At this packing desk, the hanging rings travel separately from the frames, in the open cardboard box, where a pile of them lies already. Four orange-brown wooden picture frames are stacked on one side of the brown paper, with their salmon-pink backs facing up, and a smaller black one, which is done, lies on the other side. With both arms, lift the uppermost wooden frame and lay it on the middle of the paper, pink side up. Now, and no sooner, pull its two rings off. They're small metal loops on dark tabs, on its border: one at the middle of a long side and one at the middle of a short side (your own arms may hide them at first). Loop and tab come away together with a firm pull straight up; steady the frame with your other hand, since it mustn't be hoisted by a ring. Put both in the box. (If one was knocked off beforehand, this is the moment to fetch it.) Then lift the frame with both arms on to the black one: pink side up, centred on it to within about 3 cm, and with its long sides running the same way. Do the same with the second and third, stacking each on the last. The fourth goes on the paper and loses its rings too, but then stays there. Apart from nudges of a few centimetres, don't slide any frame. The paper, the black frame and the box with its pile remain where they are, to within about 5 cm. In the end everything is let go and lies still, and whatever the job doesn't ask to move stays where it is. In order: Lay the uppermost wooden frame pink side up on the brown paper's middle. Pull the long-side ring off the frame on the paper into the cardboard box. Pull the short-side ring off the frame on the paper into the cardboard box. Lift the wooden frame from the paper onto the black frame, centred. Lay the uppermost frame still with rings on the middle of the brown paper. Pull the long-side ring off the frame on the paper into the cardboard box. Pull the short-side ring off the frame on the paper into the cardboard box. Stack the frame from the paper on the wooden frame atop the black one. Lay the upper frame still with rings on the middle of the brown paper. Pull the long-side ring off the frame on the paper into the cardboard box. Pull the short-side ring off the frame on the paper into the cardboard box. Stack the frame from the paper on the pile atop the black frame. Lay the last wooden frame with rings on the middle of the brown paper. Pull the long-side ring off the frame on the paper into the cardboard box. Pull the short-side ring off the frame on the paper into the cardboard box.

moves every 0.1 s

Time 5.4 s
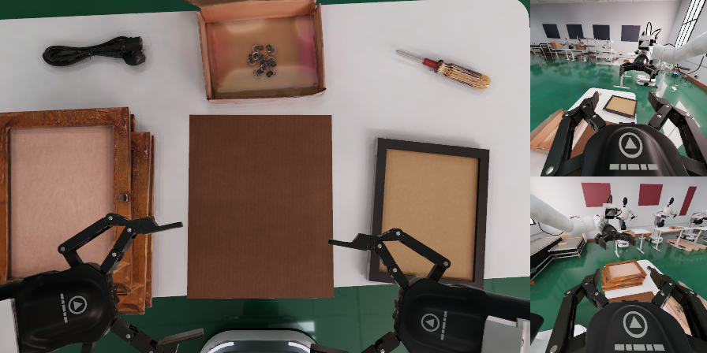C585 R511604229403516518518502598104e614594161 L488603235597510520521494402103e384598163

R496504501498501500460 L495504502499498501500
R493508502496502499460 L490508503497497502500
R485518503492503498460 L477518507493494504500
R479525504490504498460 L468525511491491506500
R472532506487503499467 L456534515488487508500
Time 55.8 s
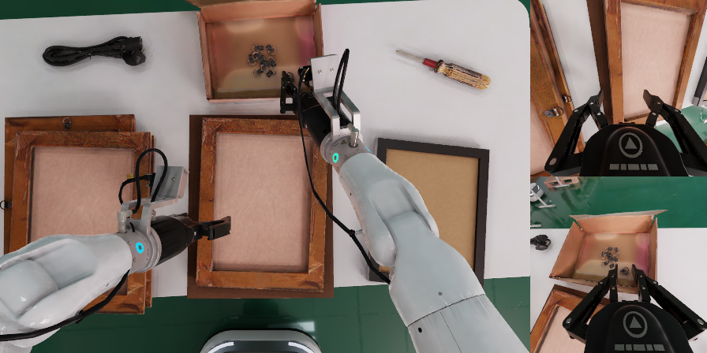C585 R516699317474567569597515521033e560603199 L476702244528595512596472493087e410597196

R498500500
R499502499
R499503498
R499503498
R501492492
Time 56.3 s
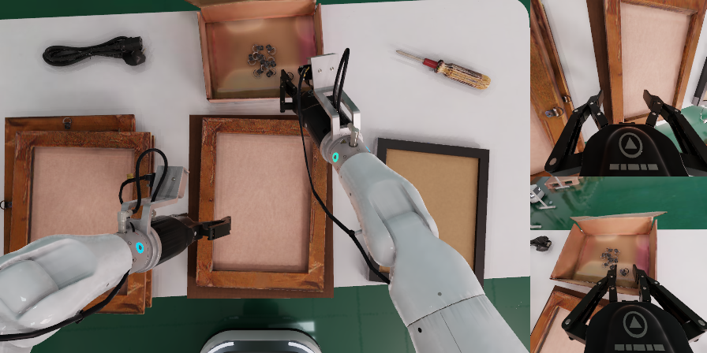C585 R515698317474567570596516521035e562603199 L476702244528595512596472493087e410597196

R503482485
R514473473498499498540
R523474462495500498540
R524488451490502498540
R522504444485503499537
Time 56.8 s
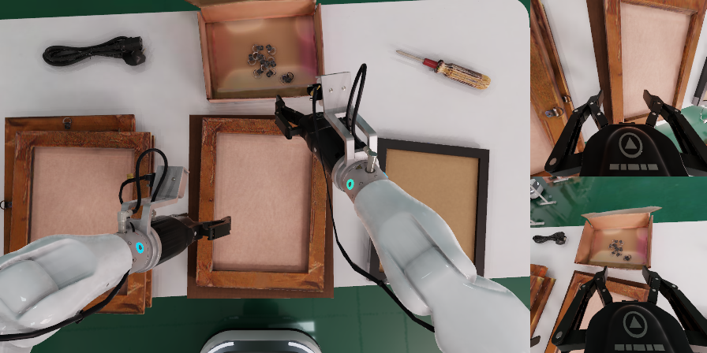C585 R518688299473574562596519519081e579602194 L476702244528595512596472493087e410597196

R515512441482503500526
R512510445483503500514
R510510445483503500500
R509511444483503501500
R509512450485502501500
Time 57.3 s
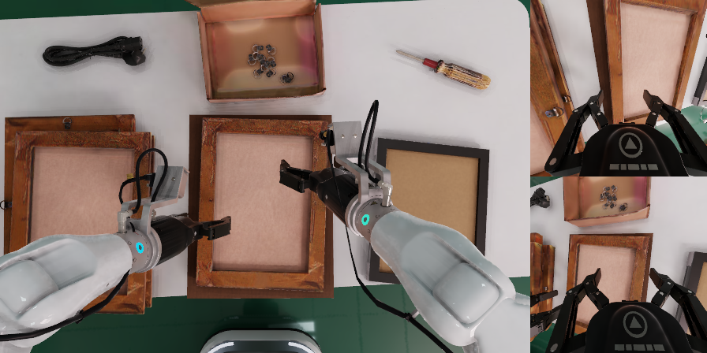C585 R522694270475589538597524508101e585598194 L476702244528595512596472493087e410597196

R508513457486502500500
R506517474491502500500e497505498
R502520489496501500500e495511495
R499517493
R498509494
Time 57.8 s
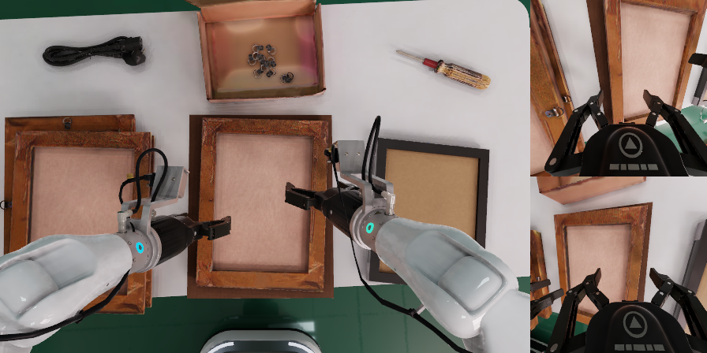C585 R525701261475593529597525503101e585599193 L476702244528595512596472493087e410597196

R498502499
R499502499
R499502499
R499502499
R499502499
R499502499
R500502499
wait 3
R498508501 L499508501
R497516502 L499516502
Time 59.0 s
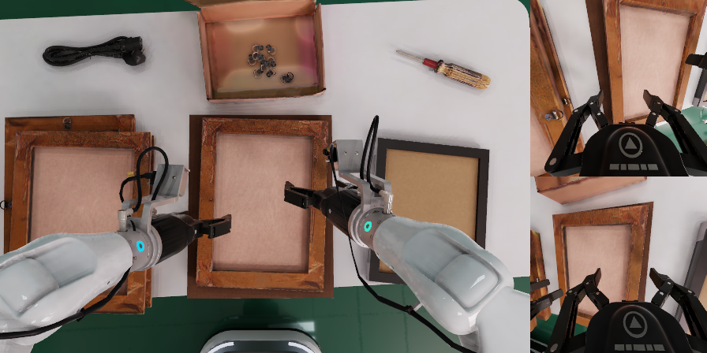C585 R524703262475593529597525503101e584600193 L476703245529595513596472493087e410597196

R495519499 L500520498
R494517498 L503519496
R490511498 L508513496
R487507499 L511509496
R484502499500499501500 L514503498500500499500
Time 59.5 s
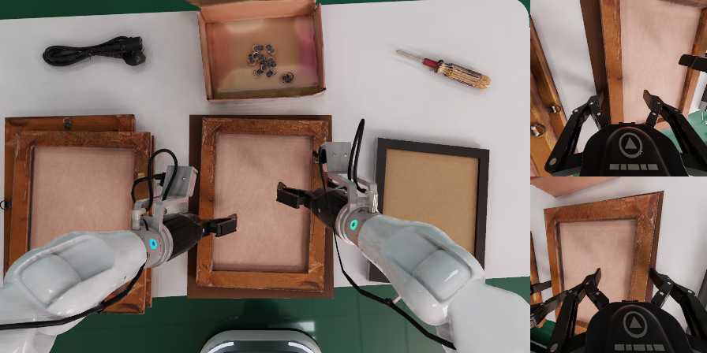C585 R521709261475593528597525503101e580603193 L479709245529595513596472493087e413600195

R484500499 L514500499
R484498498500499502500 L514497500500500498500
R479495496500498504500 L516495500500500497500
R474492496500498505500 L521491501500500495500
R468490495500498506500 L527488503501500494500
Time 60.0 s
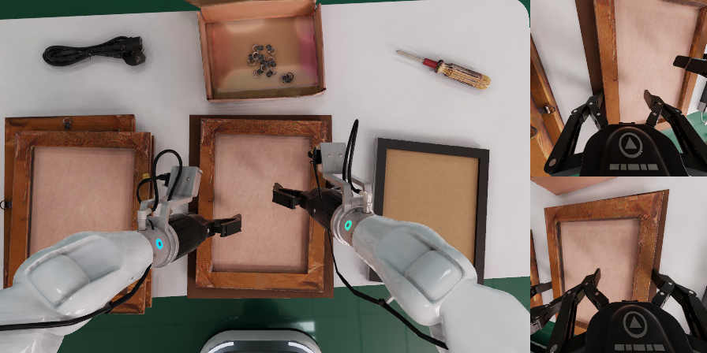C585 R520709261476593528597525503103e579603193 L480709245528595513596472494089e414601196

R468483497500498507500 L530480506502501493500
R468475499500498507500e502489507 L533472508502501493500
R469478500500498506500e501490507 L533474509502501493500
R469483501501498506507 L532480509502501493507
R469488498500498506500 L531485506502501493500
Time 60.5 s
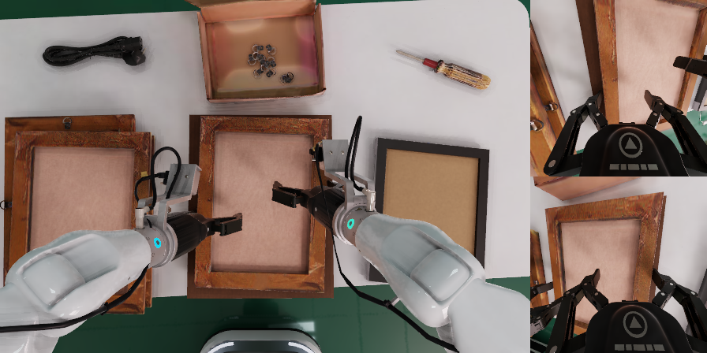C585 R519705262475593528597525503105e580601195 L481706246528595513596472494091e414599197

R469490496500498506500 L531486504502501493500
R469490496500498506500 L531486505502501494500
R468490496500497506500 L530486505502501494500
R468490496500497506500 L530487505502502494500
R468490496500498506500 L530487505502502493500
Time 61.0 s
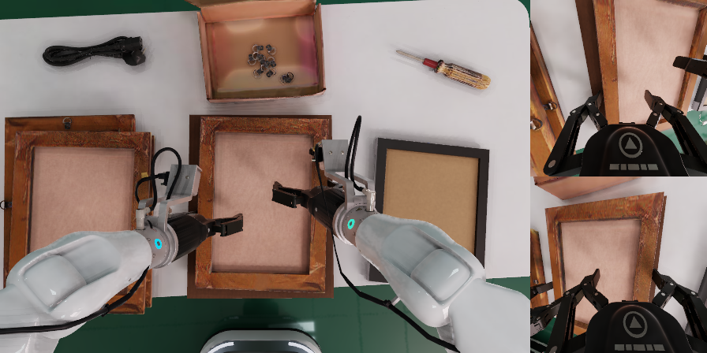C585 R519705262475593528597525503105e580600195 L481706245528595513596472494091e414600197

R468490497500498506500 L530487506502502493500
R468490497500498506500 L530486506502501493500
R468490497501498506500 L530486506502500493500
R468490497501498506500 L530486506502500494500
R468490496500497506500 L530487507502501494500
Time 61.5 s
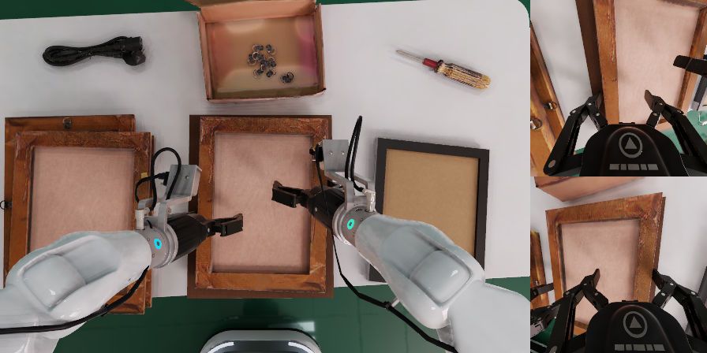C585 R519705262475593529597525503105e580601195 L481706245529595513596472495091e414599196

R469491495500497506500 L530487506502502494500
R469491496500498506500 L530486506502502493500
R469490497500498506500 L531486505502501493500
R468490497500498506500 L530486506502501493500
R468490497500498506500 L530486506502501493500
